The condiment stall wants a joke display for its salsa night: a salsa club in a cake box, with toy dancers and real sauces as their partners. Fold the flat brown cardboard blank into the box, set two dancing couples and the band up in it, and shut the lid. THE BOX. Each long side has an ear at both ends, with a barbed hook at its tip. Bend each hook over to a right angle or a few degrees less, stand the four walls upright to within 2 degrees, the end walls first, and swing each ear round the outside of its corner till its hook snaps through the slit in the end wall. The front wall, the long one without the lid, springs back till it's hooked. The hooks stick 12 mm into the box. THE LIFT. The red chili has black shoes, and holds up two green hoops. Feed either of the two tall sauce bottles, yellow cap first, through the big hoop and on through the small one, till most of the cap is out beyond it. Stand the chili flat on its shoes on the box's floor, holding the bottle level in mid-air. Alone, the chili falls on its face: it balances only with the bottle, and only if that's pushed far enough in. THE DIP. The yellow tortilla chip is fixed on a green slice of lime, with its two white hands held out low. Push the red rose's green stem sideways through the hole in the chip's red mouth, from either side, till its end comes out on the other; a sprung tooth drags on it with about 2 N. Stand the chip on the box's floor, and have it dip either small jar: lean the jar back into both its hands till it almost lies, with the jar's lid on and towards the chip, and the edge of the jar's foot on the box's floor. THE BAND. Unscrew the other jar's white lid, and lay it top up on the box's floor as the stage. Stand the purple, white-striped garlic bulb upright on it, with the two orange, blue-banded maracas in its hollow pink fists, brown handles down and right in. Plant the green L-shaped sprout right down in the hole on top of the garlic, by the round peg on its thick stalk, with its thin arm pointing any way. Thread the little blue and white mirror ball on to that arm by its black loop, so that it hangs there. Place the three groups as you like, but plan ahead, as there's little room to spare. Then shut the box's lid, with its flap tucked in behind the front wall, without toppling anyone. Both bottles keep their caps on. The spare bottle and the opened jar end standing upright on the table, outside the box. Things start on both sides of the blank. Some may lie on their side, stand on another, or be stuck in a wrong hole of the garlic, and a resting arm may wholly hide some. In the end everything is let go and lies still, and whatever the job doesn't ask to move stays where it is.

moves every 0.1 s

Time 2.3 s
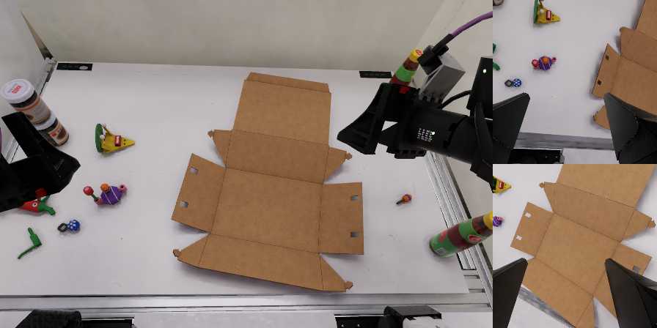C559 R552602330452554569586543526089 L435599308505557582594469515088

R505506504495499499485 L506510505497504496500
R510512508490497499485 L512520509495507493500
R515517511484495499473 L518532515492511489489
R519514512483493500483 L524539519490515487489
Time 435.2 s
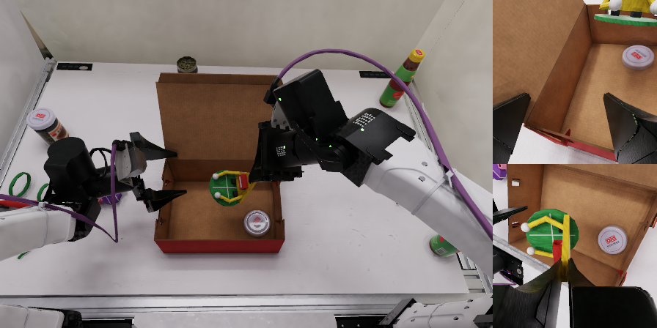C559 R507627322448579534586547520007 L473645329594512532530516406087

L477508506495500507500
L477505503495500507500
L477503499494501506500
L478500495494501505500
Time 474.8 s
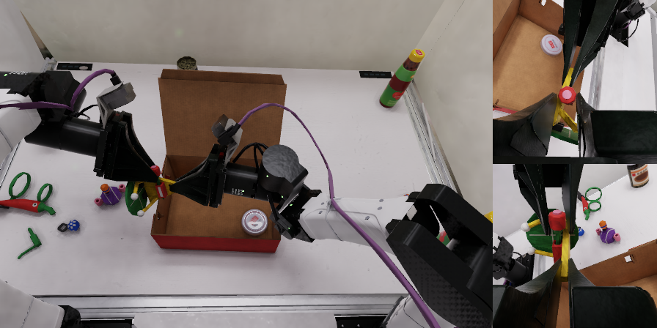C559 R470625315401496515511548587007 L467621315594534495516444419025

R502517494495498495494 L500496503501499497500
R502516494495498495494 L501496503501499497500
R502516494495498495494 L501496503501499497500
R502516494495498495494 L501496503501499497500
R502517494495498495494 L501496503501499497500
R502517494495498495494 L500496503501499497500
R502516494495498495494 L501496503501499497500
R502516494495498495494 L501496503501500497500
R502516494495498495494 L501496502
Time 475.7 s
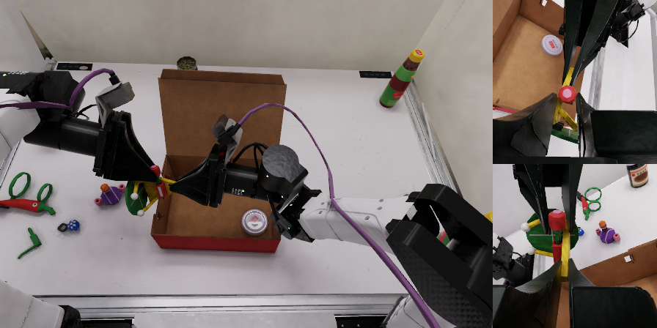C559 R470625315401496515511549587007 L467621315594533495516443419025

R502516494495497495494 L501496502
R502516494495497495494 L501496502502500497500
R502516494495497495494 L501496502502500498500
R502516494495498495494 L502496502
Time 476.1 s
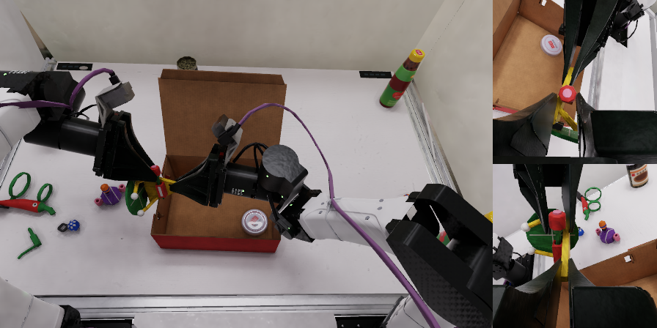C559 R470625315401496515511549587007 L467621315594533495516443419025

R517517496497499494494 L496502504502495501500
R532517499499501494494 L490507505503491505500
R533517499499501494494 L490507504503491505500
R539511500503503493494 L486509504504489508508
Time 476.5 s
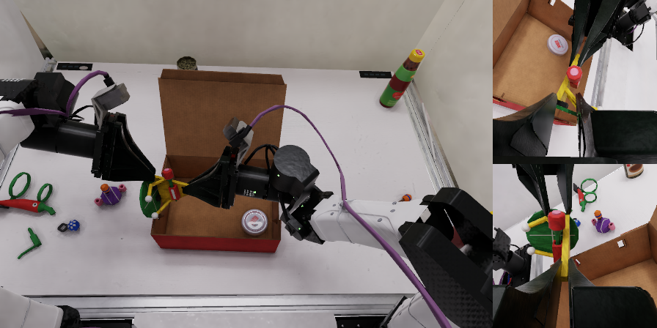C559 R476627316401499516513548587007 L465622316594534501521444420025

R540503504506506492494 L484512504503488511508
R547504504508507490494 L481518504502486513506
R551500504508508487494 L479520505501484515505
R550506498505507483494 L479518507503484515500
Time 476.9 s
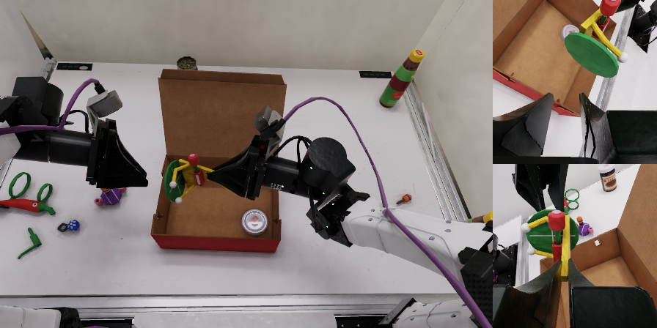C559 R489619319403499525523536591007 L461627316589543512536445424034

R548518491499506479494 L479517508503484514500
R549527489495505475494 L478517509504483515505
R551534490492504472494 L477518510503482515505
R546538490490503473494 L479517510503484514500
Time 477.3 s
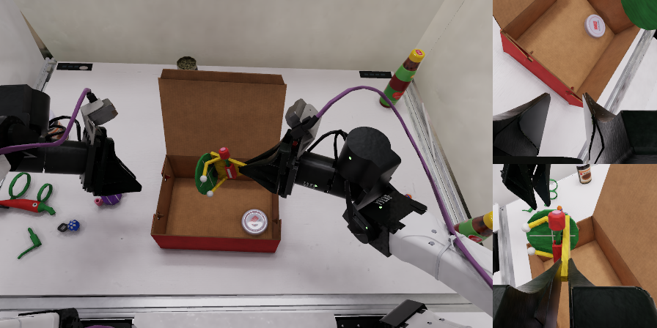C559 R504615320407512535536524590007 L456632317581554524553451431040

R545533492489501472494 L477517511504483515505
R545528492490500472494 L475518512504481516505
R539525491490499476494 L477516510504483514500
R541527491489498475494 L475515511505482515505
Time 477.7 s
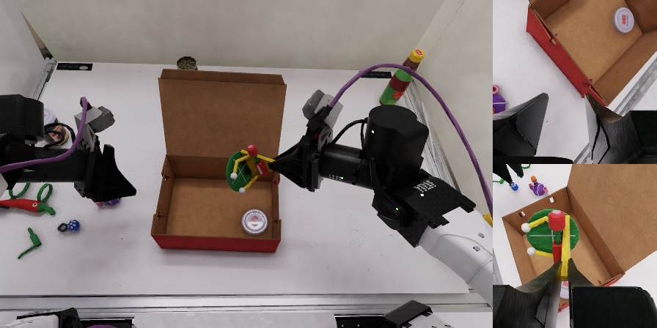C559 R516616322414531540546516587007 L450638318570563534568458440045

R542531491487498474494 L474516513505481516500
R535528492488497478494 L477514511505484514500
R536531496487497478494 L475514512505482515505
R538537498485497476494 L474514513506481516505
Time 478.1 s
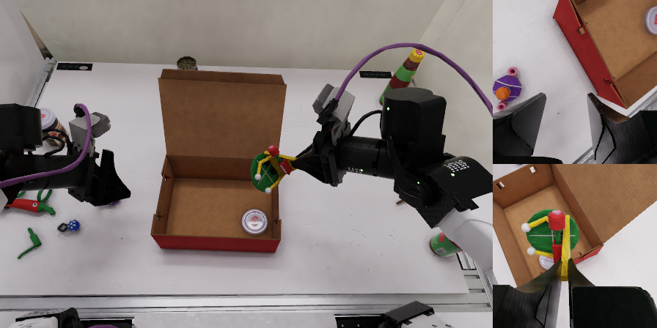C559 R527618324422548540550508586007 L445643319556571543580466451052

R534535499485498479494 L477512512506483514500
R536534503485498478494 L476512512506483515505
R536535503485498478494 L474512514506482515505
R532532503485498480494 L477511513506484514500
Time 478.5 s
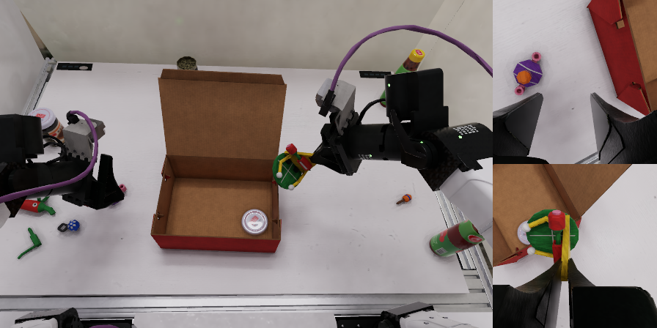C559 R537622330433564538552503585007 L438649320540577550590477464058

R533535506485498480494 L478511512506484514505
R533537507484498480494 L478509513507483515500
R532535509484498481494 L479508513508484514500
R533537512484498481494 L480508514508485513500
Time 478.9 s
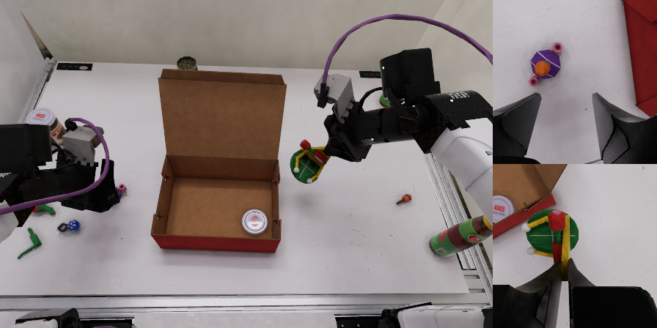C559 R545628338446577534552499585007 L433654320524581553596487476062

R532537511483498482494 L481509516508486512500
R532537512483498482494 L483509517508487511500
R532538514483499482494 L488509517507491509500
R531538513482499482494 L492509516507494506500
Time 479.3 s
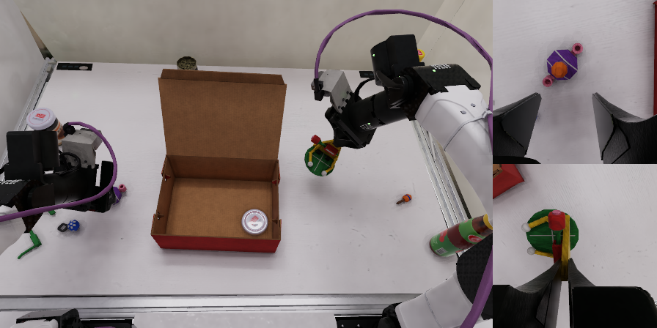C559 R554635347460587529552496585007 L429658322512582556599495485062

R529536510482499483494 L496509516506496504500
R524531502484499487494 L498506514506497503500
R520530496485499490494 L499501513506498503500
R516528492486499492494 L499498511506498503500
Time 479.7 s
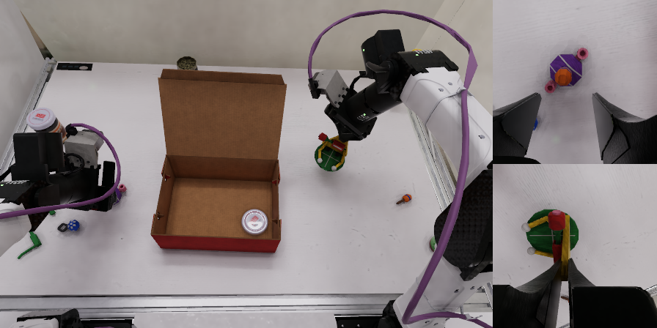C559 R560642354471593524551494586007 L428661323511582557599496487062

R512527494486500494494 L499498509506498503500
R510527494487500495494 L499498508505498503500
R509526491487500496494 L500498508505499502500
R508522487487500497494 L500498508505499502500
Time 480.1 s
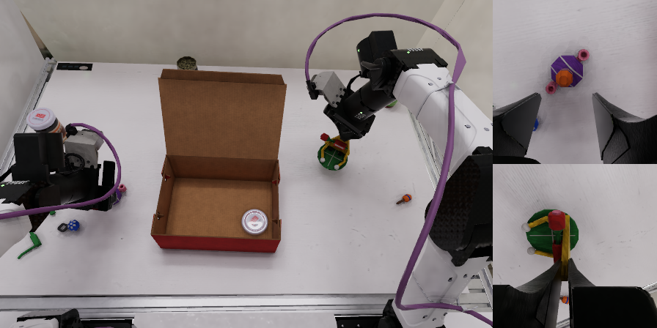C559 R562646357476595521551494586007 L428661324510582557599497487062

R506521486488500498494 L500498508505499502500
R504521485489500499494 L500498508505499502500
R503524483489500499494 L500498508505499502500
R502526484489500499494 L500498508505499502500
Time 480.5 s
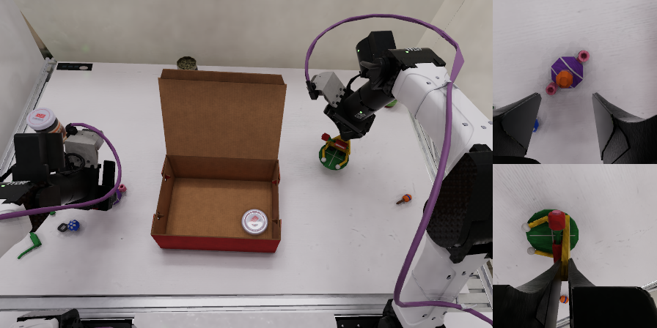C559 R563646358477595521551493586007 L428661324510581558599497487062

R502526483489500499494 L500498507504499502500
R502527482488500500494 L500497506504499502500
R502527480488500500494 L500498505503499502500
R501526480488500500494 L500498505503499502500
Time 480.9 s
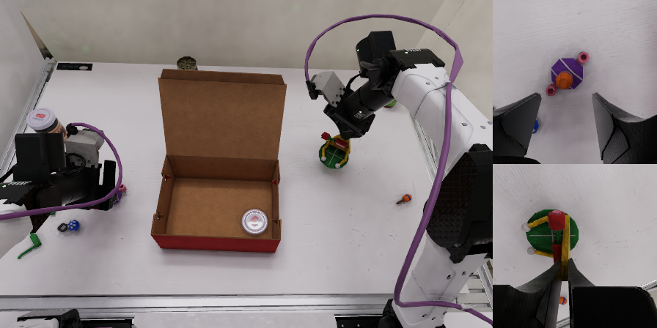C559 R563647359477595522551492586007 L428661324510581558599498487062

R501526480487500500494 L499498505503499502500
R501524480488500500494 L499498505504499501500
R502523480488500500494 L500498505504499501500
R501523480488500500494 L500498505503499501500
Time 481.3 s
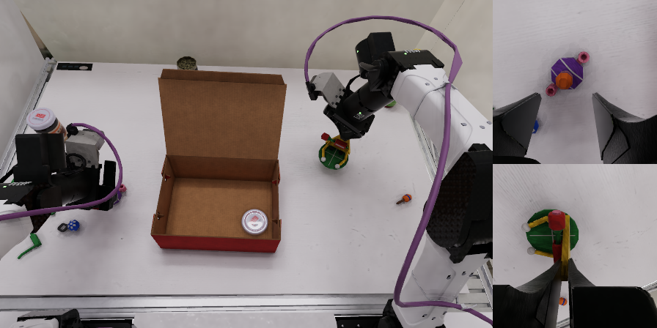C559 R563647359477595522551492586007 L428661324509581558599498487062

R502523480488500500494 L500497505503499501500
R501523480488500500494 L500497506503499501500
R502523480488500500494 L499496506504499501500
R501523480488500500494 L499497506504499501500
R501523480487500500494 L500497506504499501500
R502523480487500500494 L500497506504499501500
R502523479487500500494 L500497505503499501500
R502523480488500500494 L500497505503499501500
R501522480488500500494 L499497505503499501500
R501522480488500500494 L500497505503499501500
R502522480488500500494 L500497505503499501500
R502522480488500500494 L500497505503499501500
R501522480488500500494 L500497505503499502500
R501522480488500500494 L499497505503499502500
R502522480488500500494 L499497505503499501500
R502522480488500500494 L499497505503499501500
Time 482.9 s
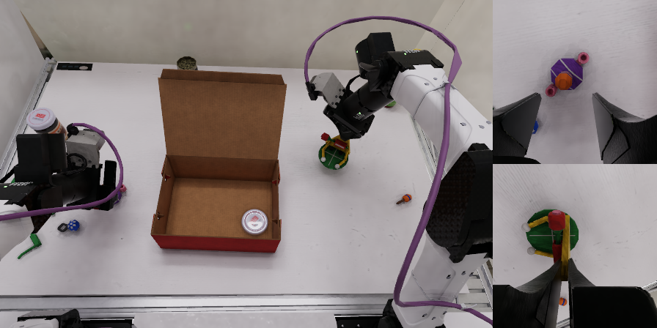C559 R563647359477595522551492586007 L428661325509581558599498487062

R501522479488500500494 L499497505503499501500
R501522480488500500494 L499497505503499501500
R501522480488500500494 L499497505503499501500
R502522480488500500494 L499497505503499501500
R502522480488500500494 L499498504
R501522480488500500494 L500498502
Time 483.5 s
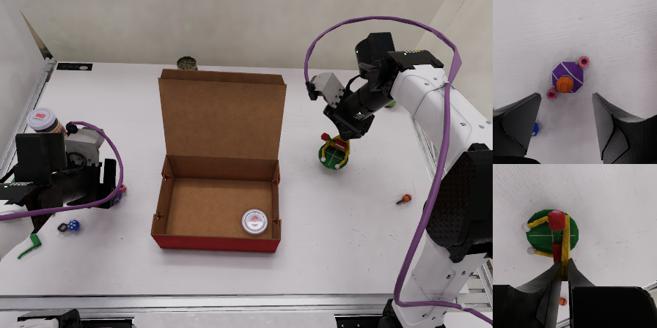C559 R563647359477595522551492586007 L428660326509580560599498488062

R501522480488500500494
R502522480488500500494
R502522480488500500494
R501522480488500500494
R501522479488500500494
R502522480488500500494
R502522479488500500494
R501522480488500500494
R501522479488500500494
